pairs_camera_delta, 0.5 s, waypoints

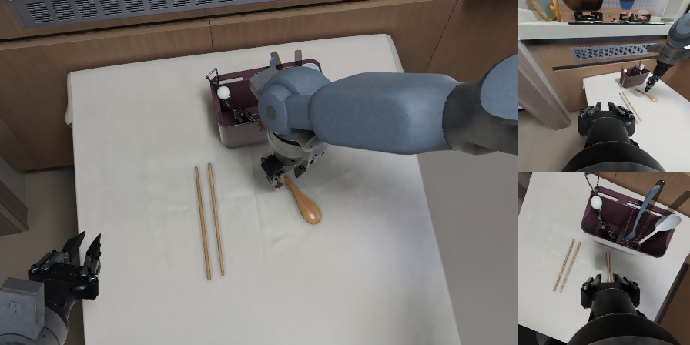R 48 12 1177, -1 35 94, 85 -49 19, 34. L -243 95 1009, 13 -48 87, 99 15 -6, 22. Camera 1154, 0 -35 -94

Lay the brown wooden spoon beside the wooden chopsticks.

R: position x=+4 y=-3 z=+2 rotation rx=+0.0 ry=+0.2 rz=-0.3 grip=+1 | L: position x=+0 y=+0 z=+0 grip=+1
